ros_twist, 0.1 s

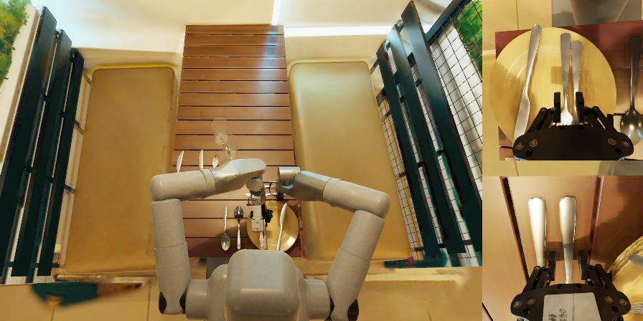R 419 -119 17, 0 0 -100, -100 -5 0, 28. L 262 -43 106, -49 -20 -85, -5 98 -20, 18. Camera 68 54 1231, 39 0 -92, 4 -100 1

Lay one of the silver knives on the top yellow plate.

right_twist: {linear: {x: -0.001, y: 0.003, z: -0.014}, angular: {x: 0.00, y: 0.00, z: 0.00}}
right_gripper: {position: 0.028}
left_twist: {linear: {x: 0.000, y: 0.000, z: 0.000}, angular: {x: 0.00, y: 0.00, z: 0.00}}
left_gripper: {position: 0.018}
